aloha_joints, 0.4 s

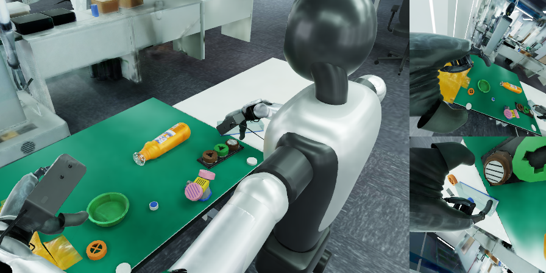R joints -31 -25 25 -76 41 37 25, 481 -300 79, 1 0 -100, 99 -15 1, 80, tips 37 87 126, 40 164 138, 23 110 67, 1 114 69, -21 114 67. L joints -4 72 33 -79 13 -67 -34, 296 492 455, 1 -84 -54, -100 4 -9, 96, tips 58 -62 138, 79 -167 139, 47 -101 73, 25 -111 71, 5 -114 70. Camera -179 653 886, 53 -62 -58, -76 -65 0
[-0.061, 1.261, 0.573, -1.377, 0.227, -1.174, -0.600, 1.00, 0.058, -0.062, 0.138, 0.079, -0.167, 0.139, 0.047, -0.101, 0.073, 0.025, -0.111, 0.071, 0.005, -0.114, 0.070, -0.544, -0.433, 0.436, -1.328, 0.709, 0.643, 0.434, 0.77, 0.037, 0.087, 0.126, 0.040, 0.164, 0.138, 0.023, 0.110, 0.067, 0.001, 0.114, 0.069, -0.021, 0.114, 0.067]

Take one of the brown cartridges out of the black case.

[-0.061, 1.261, 0.573, -1.377, 0.227, -1.174, -0.600, 1.00, 0.058, -0.062, 0.138, 0.079, -0.168, 0.139, 0.047, -0.101, 0.073, 0.025, -0.111, 0.071, 0.005, -0.114, 0.070, -0.535, -0.432, 0.458, -1.324, 0.710, 0.629, 0.433, 0.82, 0.037, 0.087, 0.126, 0.040, 0.164, 0.138, 0.023, 0.110, 0.067, 0.001, 0.114, 0.069, -0.021, 0.114, 0.067]
